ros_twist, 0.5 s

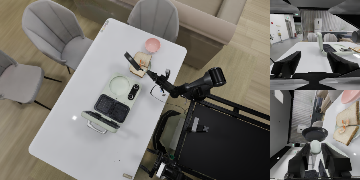R 389 -209 211, 96 -25 -10, -15 -19 -97, 31. L 184 286 193, 100 -3 -3, -3 -100 -4, 83. Camera 301 187 1202, 12 -24 -96, -90 -44 0

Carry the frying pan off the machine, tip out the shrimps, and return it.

right_twist: {linear: {x: 0.028, y: 0.119, z: -0.007}, angular: {x: -1.16, y: 0.27, z: 0.31}}
right_gripper: {position: 0.000}
left_twist: {linear: {x: 0.000, y: 0.000, z: 0.000}, angular: {x: 0.00, y: 0.00, z: 0.00}}
left_gripper: {position: 0.083}
